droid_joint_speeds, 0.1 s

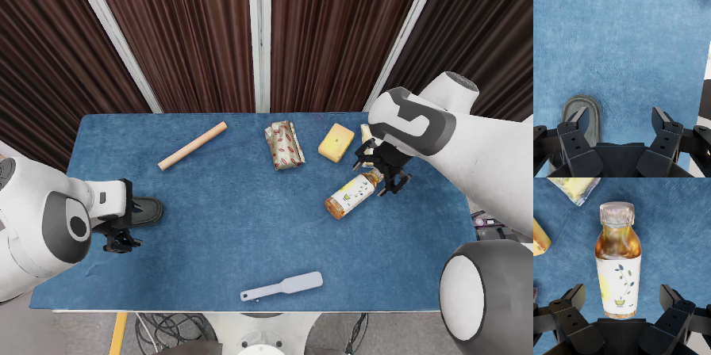R joints -4 26 -2 -113 19 121 -13, 540 -253 98, -25 28 -93, -76 -65 0, 82. L joints 3 -16 12 -160 -17 143 61, 367 309 160, 6 -22 -97, -98 -21 -1, 70. Camera 199 -8 883, 39 3 -92, 6 -100 -1

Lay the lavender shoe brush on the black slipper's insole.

[0.00, 0.00, 0.00, 0.00, 0.00, 0.00, 0.00, 0.04, -0.09, -0.19, -0.25, -0.14, -0.02, 0.00, -0.38, 0.18]
